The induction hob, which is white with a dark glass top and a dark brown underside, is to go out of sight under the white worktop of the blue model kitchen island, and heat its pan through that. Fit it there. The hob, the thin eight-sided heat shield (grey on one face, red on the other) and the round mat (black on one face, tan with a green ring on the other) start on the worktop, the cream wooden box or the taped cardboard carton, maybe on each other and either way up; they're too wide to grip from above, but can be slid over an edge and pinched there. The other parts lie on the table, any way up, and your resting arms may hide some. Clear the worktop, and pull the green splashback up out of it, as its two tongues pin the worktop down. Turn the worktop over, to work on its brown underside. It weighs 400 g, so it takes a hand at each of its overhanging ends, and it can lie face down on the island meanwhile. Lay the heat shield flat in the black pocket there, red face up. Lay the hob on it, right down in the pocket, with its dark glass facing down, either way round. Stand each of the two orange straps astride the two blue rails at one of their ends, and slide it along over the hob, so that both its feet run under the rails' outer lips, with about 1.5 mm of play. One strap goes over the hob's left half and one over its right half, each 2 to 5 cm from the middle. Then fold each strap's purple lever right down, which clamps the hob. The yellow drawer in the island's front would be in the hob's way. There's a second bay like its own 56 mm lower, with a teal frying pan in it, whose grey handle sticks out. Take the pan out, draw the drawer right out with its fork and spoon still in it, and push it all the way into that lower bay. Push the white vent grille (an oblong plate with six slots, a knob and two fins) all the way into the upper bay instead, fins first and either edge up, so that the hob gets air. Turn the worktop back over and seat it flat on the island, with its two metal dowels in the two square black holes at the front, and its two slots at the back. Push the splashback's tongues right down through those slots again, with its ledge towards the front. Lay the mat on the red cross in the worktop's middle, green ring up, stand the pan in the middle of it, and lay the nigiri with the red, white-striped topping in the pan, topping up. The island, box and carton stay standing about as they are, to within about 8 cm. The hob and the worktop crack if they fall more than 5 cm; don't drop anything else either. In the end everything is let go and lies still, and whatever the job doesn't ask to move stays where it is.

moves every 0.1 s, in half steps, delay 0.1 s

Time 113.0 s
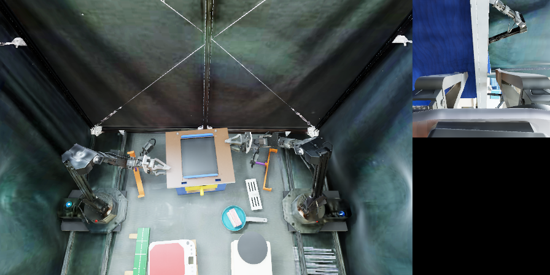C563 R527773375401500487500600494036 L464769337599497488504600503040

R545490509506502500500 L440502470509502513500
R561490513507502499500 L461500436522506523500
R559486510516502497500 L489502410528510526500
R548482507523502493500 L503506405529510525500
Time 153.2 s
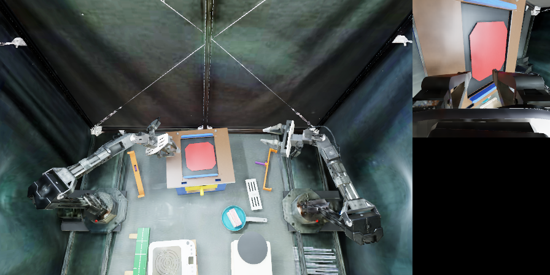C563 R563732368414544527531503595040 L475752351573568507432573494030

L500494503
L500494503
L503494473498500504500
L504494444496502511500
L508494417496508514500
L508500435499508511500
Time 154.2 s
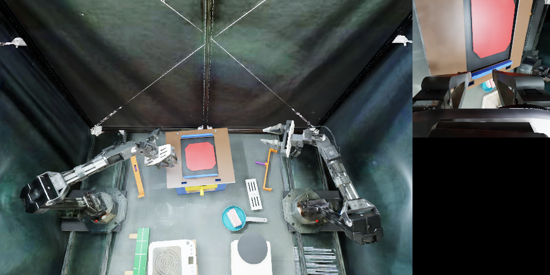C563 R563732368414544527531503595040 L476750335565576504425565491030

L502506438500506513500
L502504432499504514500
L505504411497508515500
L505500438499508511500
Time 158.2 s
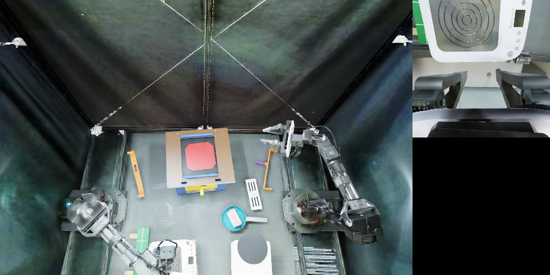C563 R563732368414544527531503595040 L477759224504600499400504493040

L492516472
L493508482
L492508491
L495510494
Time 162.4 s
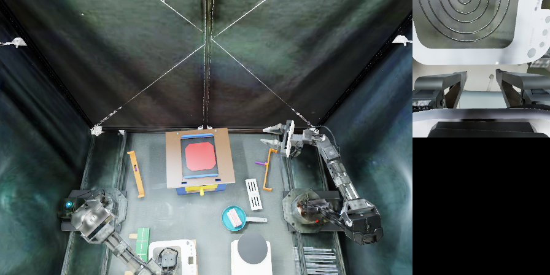C563 R563732368414544527531503595040 L476775221503600500400503493040

L500516537
L503502531
L509494535
L509496535
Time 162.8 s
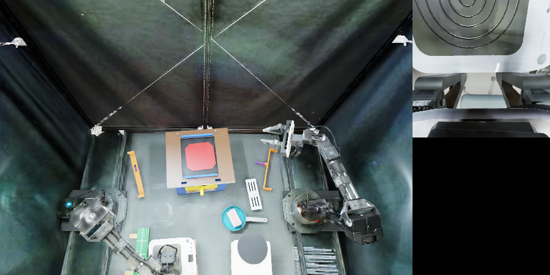C563 R563732368414544527531503595040 L475778224502600501400502494040

L509498535
L508498530
L508498528
L507498526
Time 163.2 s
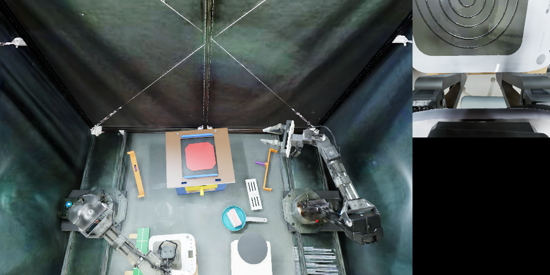C563 R563732368414544527531503595040 L474778227502600501400502494040

L508498528
L508498528
L508498525
L508498519
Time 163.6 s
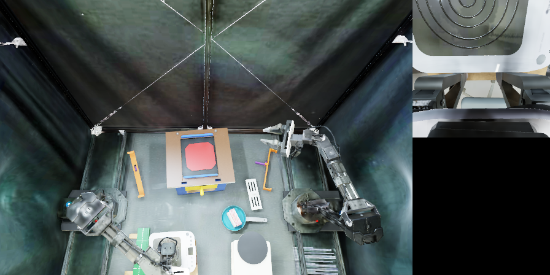C563 R563732368414544527531503595040 L474778230502600501400502494040

L510498515
L508496509
L508496509
L508498509
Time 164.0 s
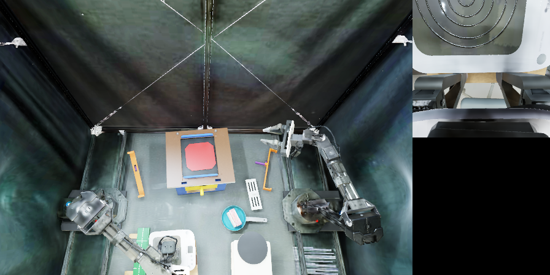C563 R563732368414544527531503595040 L474778231502600501400502493040

L508498509
L508498509
L508498509
L505500506
L503498503
hold
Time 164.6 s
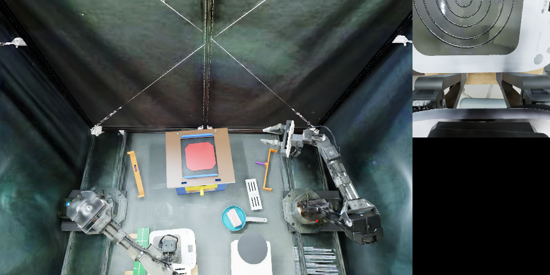C563 R563732368414544527531503595040 L475777232502600500400502493040

hold
L501464492
L501430483
L502390480498498501500
L501372483496498501500
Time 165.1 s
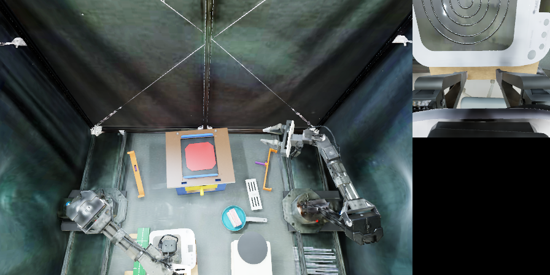C563 R563732368414544527531503595040 L476771232501600501400501493040

L493404498485488507500
L490440513475480514500
L492470531469472516500
L490486540469470519500
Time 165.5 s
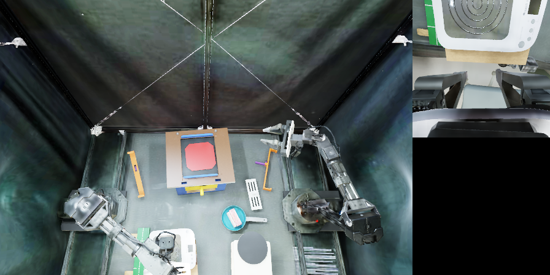C563 R563732368414544527531503595040 L475757233496600492401495486040

L487494540470470520500
L485498541470470520500
L485500541469470522505
L485502544469470522505
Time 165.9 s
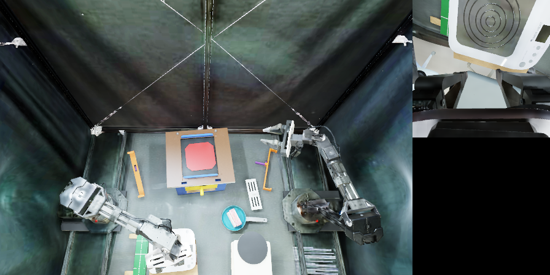C563 R563732368414544527531503595040 L474755242488596473407480470041

L485504544469470522500
L484504543470472520500
L485506544469472519500
L485506544469470519500
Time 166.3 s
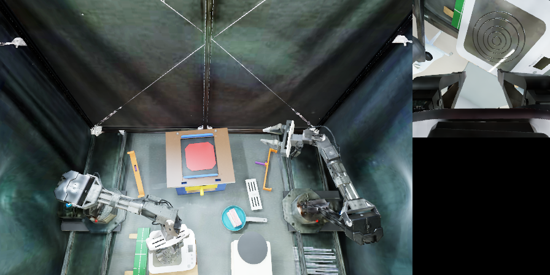C563 R563732368414544527531503595040 L472755252484588454416464459045

L487506543467470520505
L485508544469470522505
L484508543469470522500
L485508544469470522500
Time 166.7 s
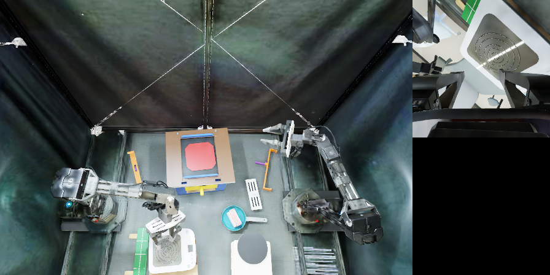C563 R563732368414544527531503595040 L469757262485576437429447453049

L487510543467470520500
L487510543467470523500
L487512540467470523500
L488514539466470521500
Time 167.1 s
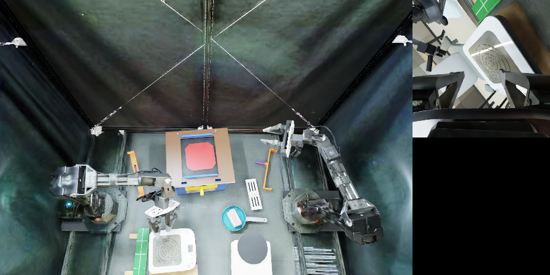C563 R563732368414544527531503595040 L467758271491562422444432452049

L489520536466470521506
L490524532466470521506
L492528528466470524500
L492532525466472524500
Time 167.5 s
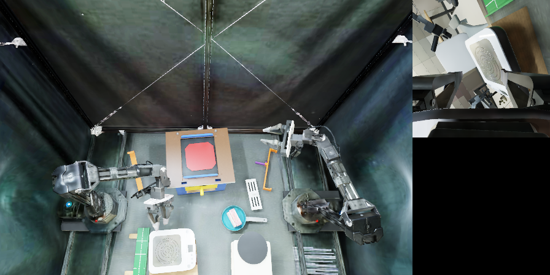C563 R563732368414544527531503595040 L465762279500547412460419457055

L495534522464472523500
L497536518463472524500
L502538517463472524500
L505538515463474524500
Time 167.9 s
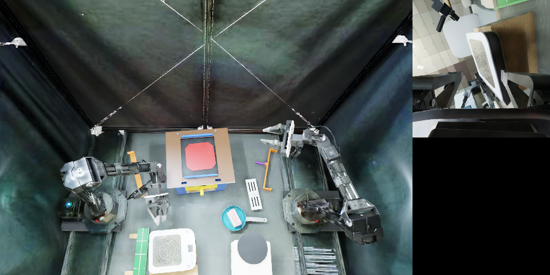C563 R563732368414544527531503595040 L463768284511530405476408468055

L509540511461476525500
L513540510460476524500
L517536498463480524500
L519528492469484519500
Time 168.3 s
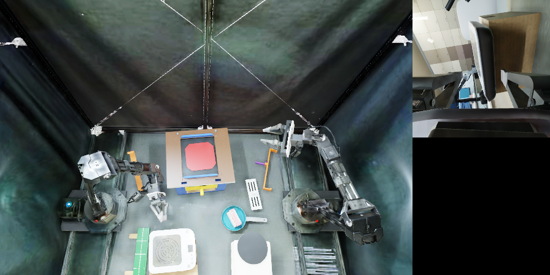C563 R563732368414544527531503595040 L465775287523513403491402485055

L515520487476488515500
L509510479485494510500
L505506475491498508500
L502504472492502507500
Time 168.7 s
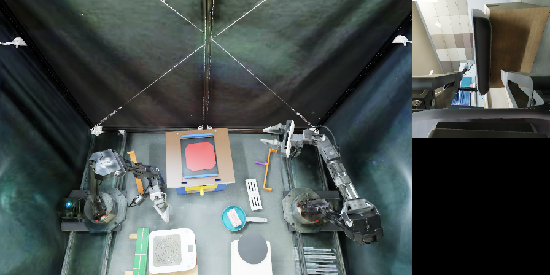C563 R563732368414544527531503595040 L467778286529504404497400494055

L503506473494502505500
L503506473494502505500
L502506475495500507500
L500506482495500507500
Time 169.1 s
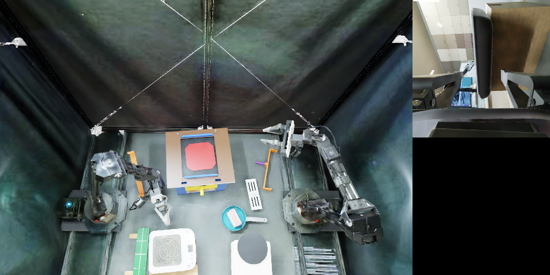C563 R563732368414544527531503595040 L468778283529503404497400495055

L498506486495500507500
L499504490495502504500
L498504491495502504500
L497504490497502505500
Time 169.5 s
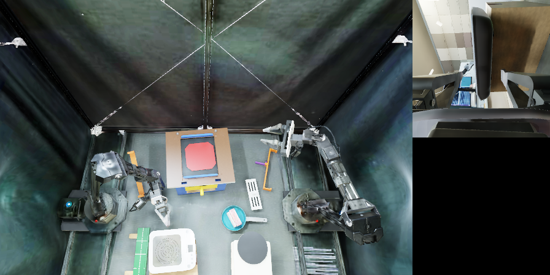C563 R563732368414544527531503595040 L468778282530504405497400495055

L497504490495502507500
L497504490495502507500
L497504490495502507500
L497504490495502507500
L497504490495502507500
L497504490495502507500
L497504490495502507500
L498504491495502504500
L498502494
hold
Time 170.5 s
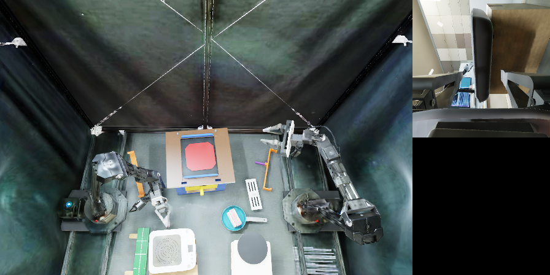C563 R563732368414544527531503595040 L468778281529503404499400497055

hold
hold
L504500486
L506500474
L505502478
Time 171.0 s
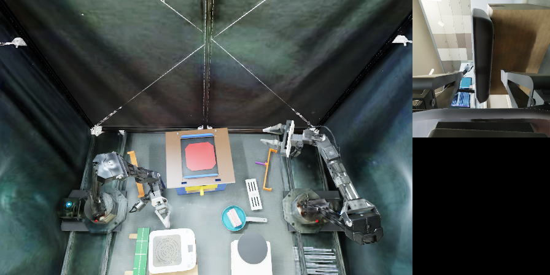C563 R563732368414544527531503595040 L469778280528502404499400498055

L506502479
L507500484
L507500481
L504500486
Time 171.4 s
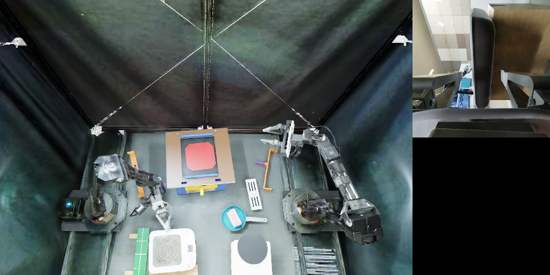C563 R563732368414544527531503595040 L469778276528502404500400498055

L504500486
L505500488
L505500485
L504500486
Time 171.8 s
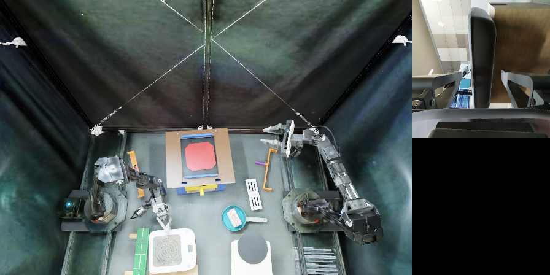C563 R563732368414544527531503595040 L470778274528502404500400498055

L502500493
hold
hold
hold
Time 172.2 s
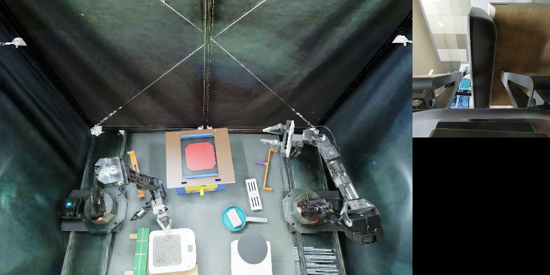C563 R563732368414544527531503595040 L470779272528502404500400498055

hold
hold
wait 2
L501498502500498500468
L501500502500498500468
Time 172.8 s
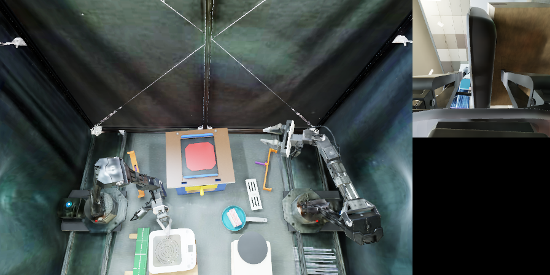C563 R563732368414544527531503595040 L471779272528502404500400498049

L501500502500498500460
L500500500500500500469
L501500502500500500469
L501500502500500500469
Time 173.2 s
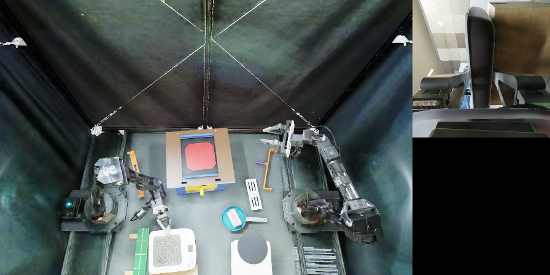C563 R563732368414544527531503595040 L471778272529502404500400498032

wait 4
L500466506507504502490
L501430510515510503490
L503418516527518503490
L510428523534522503490
L509438529539524503490
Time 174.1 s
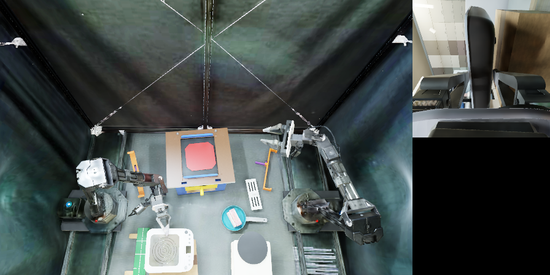C563 R563732368414544527531503595040 L470769273520513403504401487032

L510440531541526502490
L509440532540526500490
L510438533540526497490
L509438532539528496490
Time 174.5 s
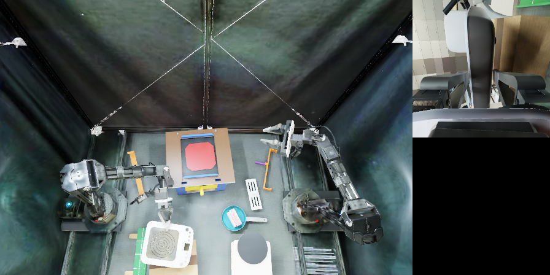C563 R563732368414544527531503595040 L471760278504536407504407464032

L509440532540530495490
L509440532540530495490
L510440533540528492490
L510442533539528490490
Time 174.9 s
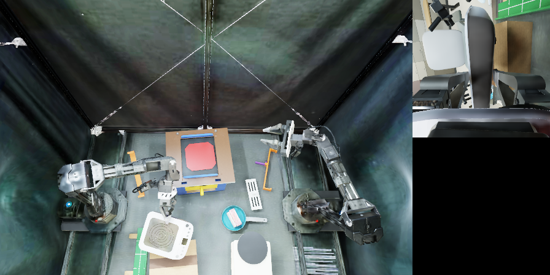C563 R563732368414544527531503595040 L472750284489557419494418443032

L511446535539528490490
L511450538539528487490
L513452539539528487490
L514454541539528485490
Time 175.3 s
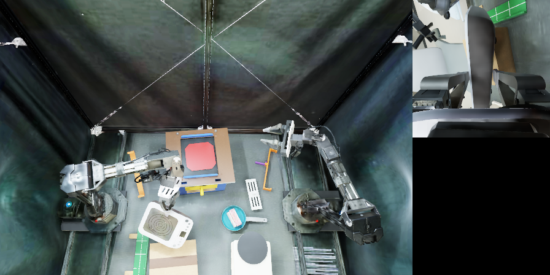C563 R563732368414544527531503595040 L473742290481575437480434428032

L514458541538528483490
L514460541538528480490
L515462542538528480490
L515466545537528479490
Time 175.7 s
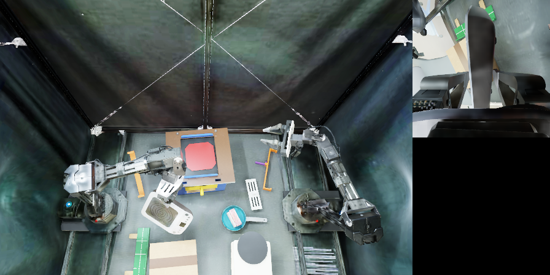C563 R563732368414544527531503595040 L475735297479589459462454420032

L515468545536528477490
L516470547534528476490
L518472548535526473490
L516472549535526470490
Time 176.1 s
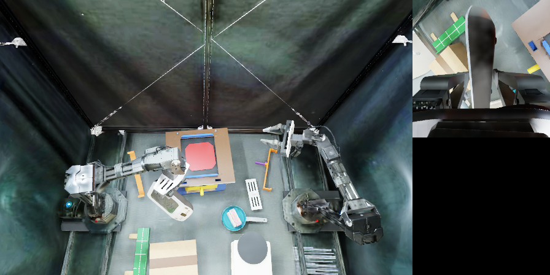C563 R563732368414544527531503595040 L477731304485597481444475421032

L516470549534526469490
L516472549533528464490
L515478551531526466490
L515484551531526466490
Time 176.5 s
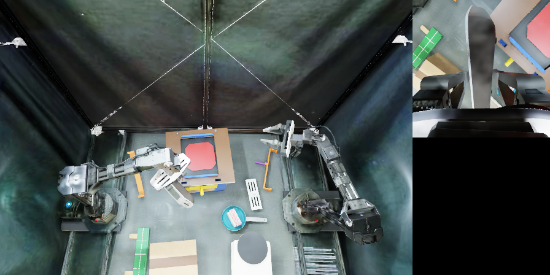C563 R563732368414544527531503595040 L479728312500600500429500429032

L516488552528526465490
L517490557527526464490
L515492561526524462490
L515494564526524462490
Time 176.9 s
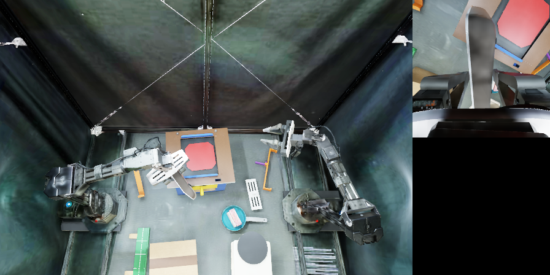C563 R563732368414544527531503595040 L481727319521597512420524444032

L516496562524524461490
L516498562523524459490
L518502561520524459490
L519502562517524459490
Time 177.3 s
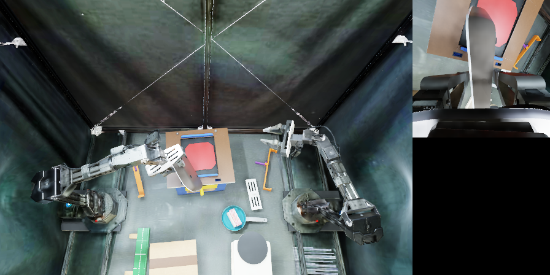C563 R563732368414544527531503595040 L482729327544588517421547461032

L519504562516524457490
L518504564515524456490
L518504564512522456490
L518506564509520455490
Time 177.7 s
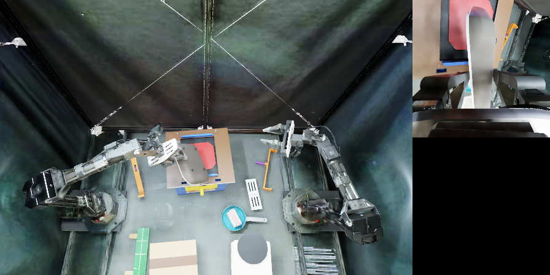C563 R563732368414544527531503595040 L484733336566574513429567479032

L516508565508520457490
L518510567503520458490
L519514565499518459490
L515506548498510470490
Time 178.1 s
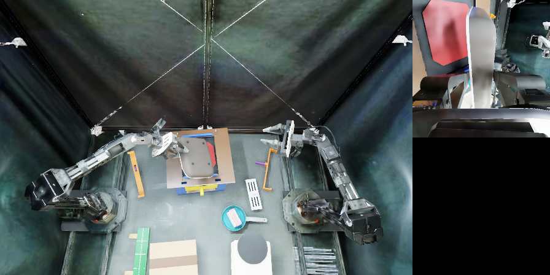C563 R563732368414544527531503595040 L485736345583556503445583493032

L513504539496510474490
L513502534499512474490
L510506536498512476490
L507502533500506482490
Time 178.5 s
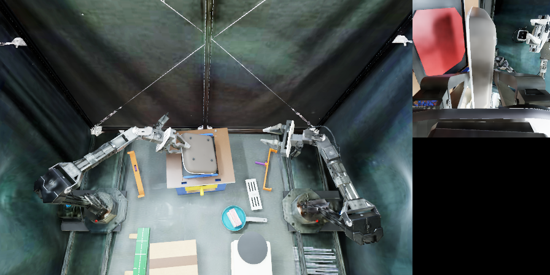C563 R563732368414544527531503595040 L486739352591541494459591495032

L507502526501504486490
L507502518502504490490
L506506516501502492490
L504506517502502493490
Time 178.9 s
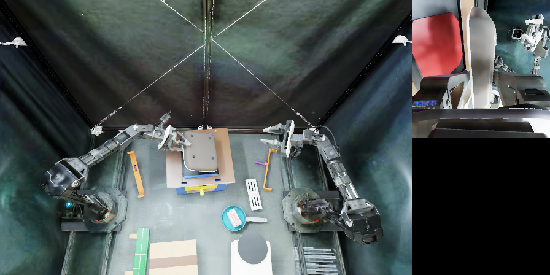C563 R563732368414544527531503595040 L487741354593536491464593496032

L502508517502502493490
L502506517503502492490
L502500514502500493490
L502494511
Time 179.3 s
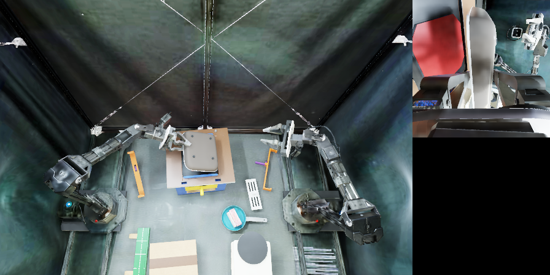C563 R563732368414544527531503595040 L487744355594533489466594496032

L503492510
L502492509
L502492509
L502492509
L502492509
L502492509
L502492509
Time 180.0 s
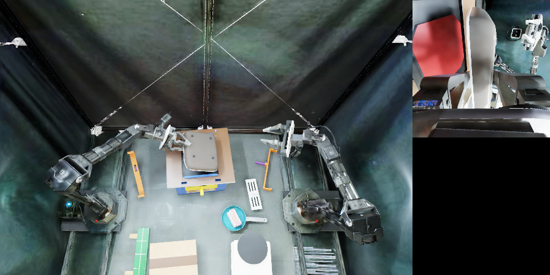C563 R563732368414544527531503595040 L487744355594532489467594495032

L502492509
L501492507
L502492506
L501492504
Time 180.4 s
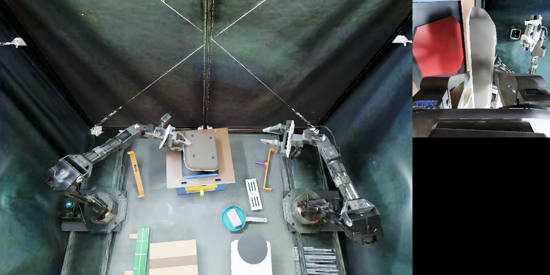C563 R563732368414544527531503595040 L487744356594532489467594495032

L501492504
L501492504
L501492504
L501492504
L503494503
L503494503
L501496502
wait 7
L503514500
L504528499
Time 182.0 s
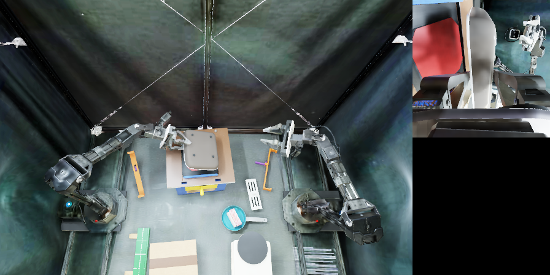C563 R563732368414544527531503595040 L487743356594531490468595497032

L504540499
L502548496494500502490
L501544492493500504490
L498542491494500505490
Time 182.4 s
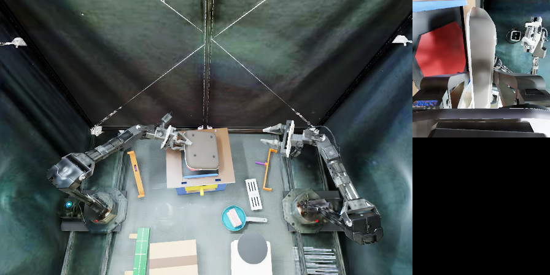C563 R563732368414544527531503595040 L488747357595531491469595497032

L496538493496500514514
L498538491495502522511
L498536489495502528520
L499532490498504528511
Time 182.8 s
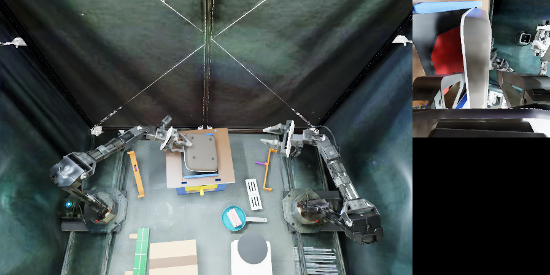C563 R563732368414544527531503595040 L487752358592538491462592495044

L501530489499504530512
L501528492498504531506
L501524492498504531505
L501522492499502533500
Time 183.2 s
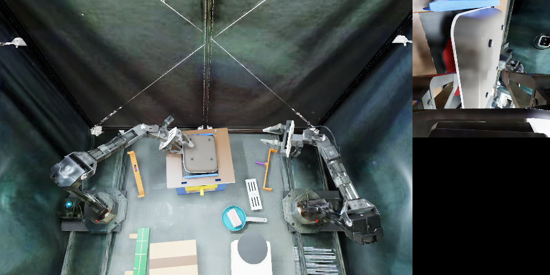C563 R563732368414544527531503595040 L487756358583554489445583493059

L495520491499502530500
L489518491500504524500
L481516490500504516500
L477510491499502508500
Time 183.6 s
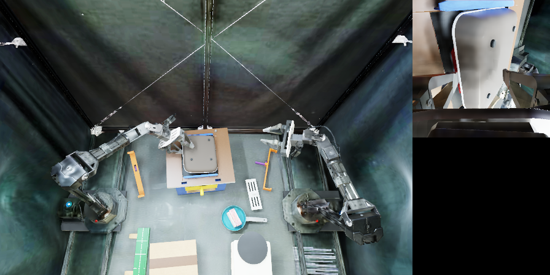C563 R563732368414544527531503595040 L486757357576564489435576493060

L472506492
L467504492
L451482492
L440458488
